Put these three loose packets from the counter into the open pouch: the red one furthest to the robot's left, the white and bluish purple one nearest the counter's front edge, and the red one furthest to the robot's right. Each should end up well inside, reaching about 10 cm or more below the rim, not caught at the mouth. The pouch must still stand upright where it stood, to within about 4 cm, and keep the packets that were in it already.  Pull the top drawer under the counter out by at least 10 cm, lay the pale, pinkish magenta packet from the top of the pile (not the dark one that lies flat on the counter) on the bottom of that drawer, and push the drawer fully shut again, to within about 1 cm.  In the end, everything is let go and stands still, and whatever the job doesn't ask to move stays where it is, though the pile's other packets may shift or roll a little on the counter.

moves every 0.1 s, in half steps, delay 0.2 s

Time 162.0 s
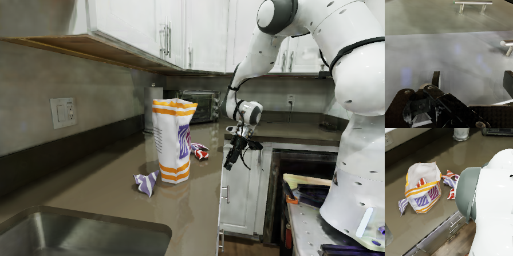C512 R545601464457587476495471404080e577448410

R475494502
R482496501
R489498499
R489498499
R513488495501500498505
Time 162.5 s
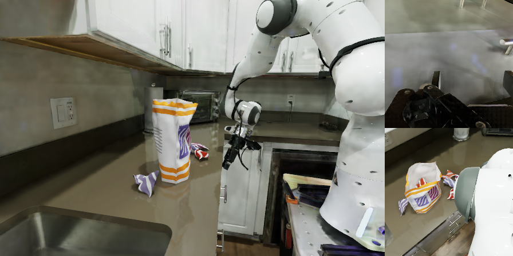C512 R542601464456586476495471405080e577449410

R535478490503500495505
R559452486507502485507
R584428479510504478500
R592396472513506466500
R587372463515506463500
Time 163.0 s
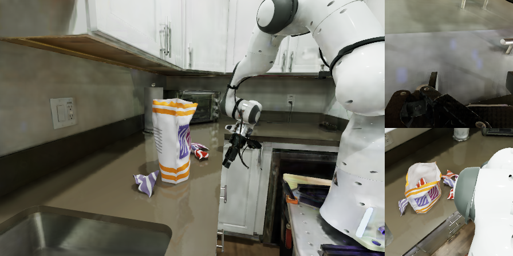C512 R544598466457587477494472404086e578447408

R564354461516506461500
R544346461515506463500
R531350461515506467500
R527358464516504470500
R527406464511504481500
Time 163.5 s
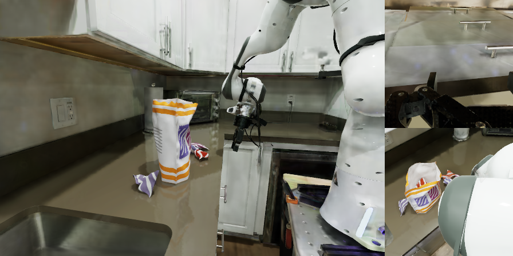C512 R554576466478596486486482403088e584433392

R527450464505502489500
R531484466
R533502471
R530506474
R526504477
